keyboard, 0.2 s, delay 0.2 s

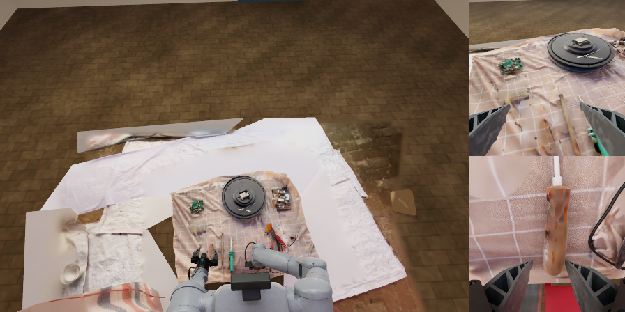R 116 1550 89, 1 98 -20, 100 0 4, 37. L -164 1382 172, 9 62 78, 99 0 -11, 83. Camera 1578, -1 87 49, 100 1 0

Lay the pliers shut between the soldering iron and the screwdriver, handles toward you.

R> r1 w1 z42
